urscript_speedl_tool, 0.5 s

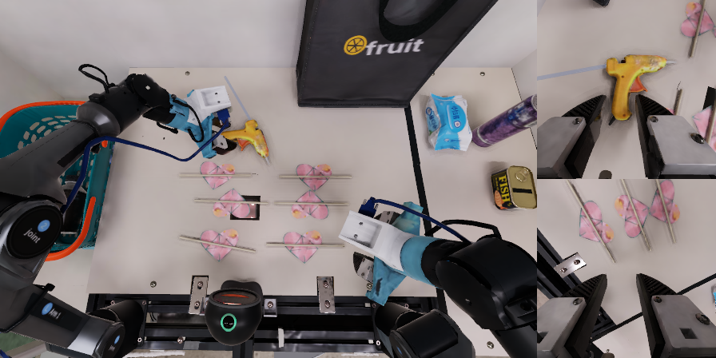R 188 494 12, -9 99 15, 45 -9 89, 49. L -108 563 278, 49 86 13, 30 -2 -95, 46. Camera 585, -1 96 28, 100 1 0

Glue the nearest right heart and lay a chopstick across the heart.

speedl(in_tool([0.000, 0.000, 0.000, 0.00, 0.00, 0.00]), a=5) # right
rq_move(121) # right
speedl(in_tool([0.029, 0.003, -0.132, 0.00, -0.02, -0.02]), a=5) # left
rq_move(122) # left
